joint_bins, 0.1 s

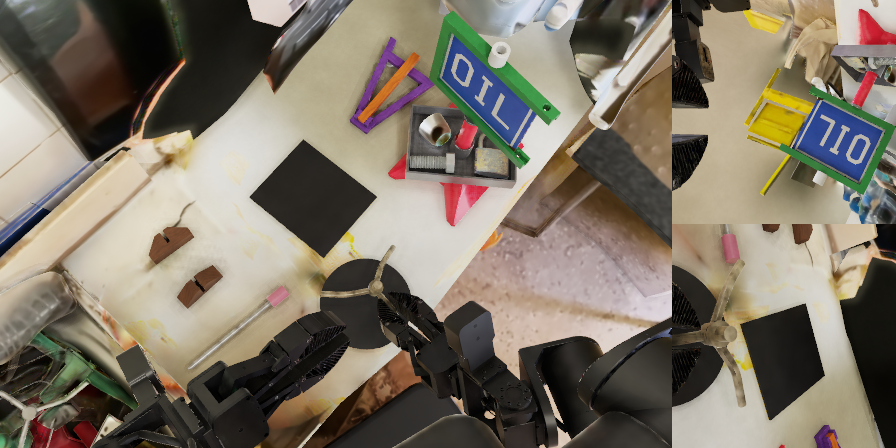R joints 20 -65 57 -140 -41 -13 -63, 262 -167 76, 84 7 -54, -1 -99 -14, 12. L joints 6 29 -15 -140 166 21 60, 244 -57 315, 5 -98 -17, 47 -12 87, 19. Camera 146 6 1040, 25 -18 -95, -57 -82 0

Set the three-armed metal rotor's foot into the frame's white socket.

130 125 127 134 123 109 143 0 128 128 128 128 128 128 128 48
